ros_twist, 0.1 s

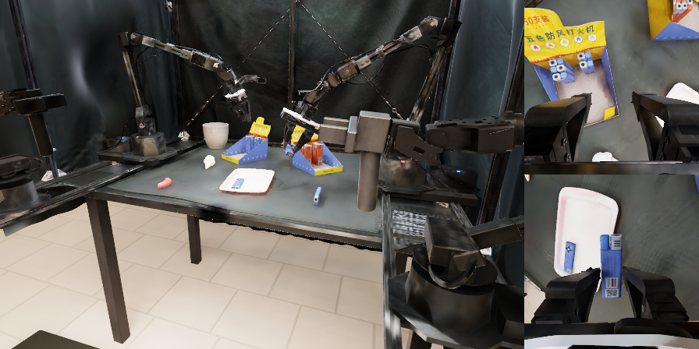R -40 -128 116, -6 45 -89, 40 -81 -43, 24. L 147 104 174, 25 -41 -88, -73 -67 11, 46. Camera -979 -378 350, 89 33 -32, 35 -94 0

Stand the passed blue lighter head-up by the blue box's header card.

right_twist: {linear: {x: 0.016, y: 0.048, z: 0.043}, angular: {x: 0.27, y: -0.09, z: 0.14}}
right_gripper: {position: 0.000}
left_twist: {linear: {x: -0.049, y: -0.038, z: 0.029}, angular: {x: -0.15, y: -0.09, z: -0.19}}
left_gripper: {position: 0.047}
